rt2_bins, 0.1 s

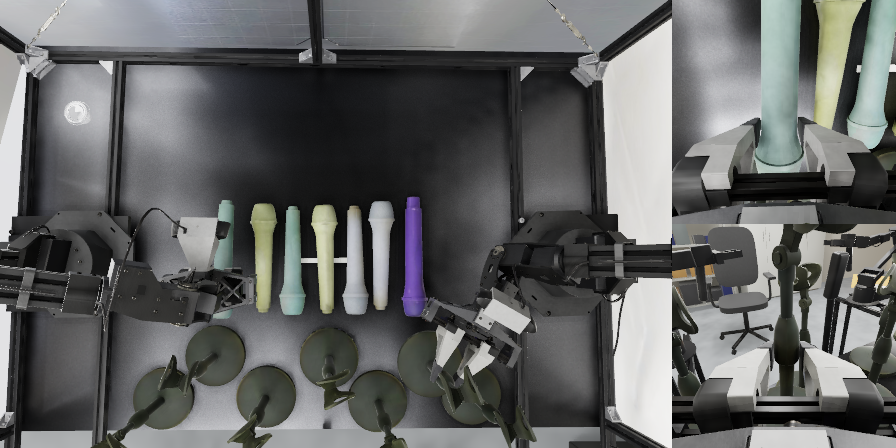R -181 -191 200, -87 50 -1, 50 87 -2, 24. L -32 182 90, 9 -1 -100, 0 -100 1, 37. Camera 4 -14 927, 8 -1 -100, 0 -100 1

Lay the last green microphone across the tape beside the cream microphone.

0 129 127 119 129 127 124 255 129 128 122 129 129 129 255
